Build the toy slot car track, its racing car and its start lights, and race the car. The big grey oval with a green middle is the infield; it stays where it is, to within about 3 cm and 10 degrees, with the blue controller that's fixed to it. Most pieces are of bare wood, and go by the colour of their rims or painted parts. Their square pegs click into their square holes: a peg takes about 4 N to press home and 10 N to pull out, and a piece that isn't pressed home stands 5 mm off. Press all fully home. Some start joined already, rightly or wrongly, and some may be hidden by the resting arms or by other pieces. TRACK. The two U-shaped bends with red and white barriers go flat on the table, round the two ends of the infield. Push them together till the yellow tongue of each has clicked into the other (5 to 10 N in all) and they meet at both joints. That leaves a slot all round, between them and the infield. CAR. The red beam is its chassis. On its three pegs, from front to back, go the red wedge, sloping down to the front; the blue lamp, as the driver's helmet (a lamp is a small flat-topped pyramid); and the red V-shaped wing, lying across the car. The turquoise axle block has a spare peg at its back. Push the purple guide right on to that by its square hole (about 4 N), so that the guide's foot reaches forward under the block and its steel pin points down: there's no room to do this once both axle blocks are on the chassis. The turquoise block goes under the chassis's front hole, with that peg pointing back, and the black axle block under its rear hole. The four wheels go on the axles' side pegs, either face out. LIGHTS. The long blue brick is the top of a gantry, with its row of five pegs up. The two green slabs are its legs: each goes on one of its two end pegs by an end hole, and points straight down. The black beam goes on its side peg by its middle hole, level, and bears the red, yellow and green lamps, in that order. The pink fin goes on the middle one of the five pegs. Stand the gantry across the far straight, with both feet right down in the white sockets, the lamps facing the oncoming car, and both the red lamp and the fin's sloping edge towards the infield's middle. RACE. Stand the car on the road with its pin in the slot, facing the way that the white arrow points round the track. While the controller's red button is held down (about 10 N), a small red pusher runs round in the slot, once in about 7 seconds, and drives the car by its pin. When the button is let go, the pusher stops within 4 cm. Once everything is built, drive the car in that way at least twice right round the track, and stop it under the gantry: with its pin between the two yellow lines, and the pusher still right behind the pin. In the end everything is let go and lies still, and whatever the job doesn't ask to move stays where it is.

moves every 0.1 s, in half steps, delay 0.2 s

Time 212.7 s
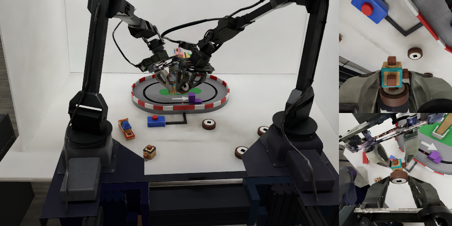C533 R511635503455589509574532559050 L506640508540580455435490424042

R494498500
R496500506
R496500504
R496500502
R496498502
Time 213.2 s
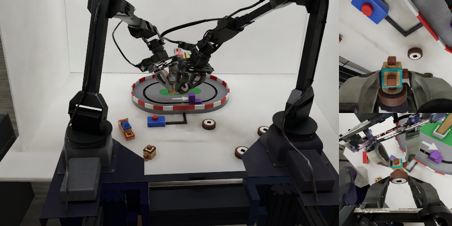C533 R511635503455589509574532559050 L506640508540580455435490424042

R496498504
R496498504
R496498502
R498496504 L504498498
R498498502
R496498502
R496496504
R498498504 L502498498
R504492496
R515488491 L504498498
R530470480
R542454471
R532462480 L489502507
R515480493 L487502509
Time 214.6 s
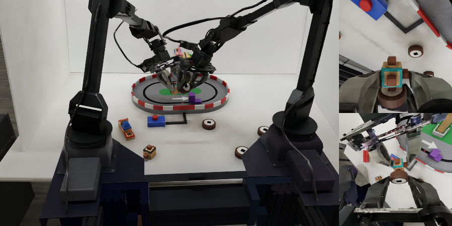C533 R513633501455589508573532560050 L508639507540579454434490425042

R504496498 L487504507
R500500502 L489500507
R500500502 L494500504
R502498500 L498500502
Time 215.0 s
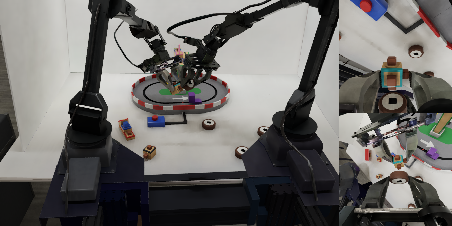C533 R515630500454589509573532560050 L507640507540579454435490425042

hold
hold
hold
hold
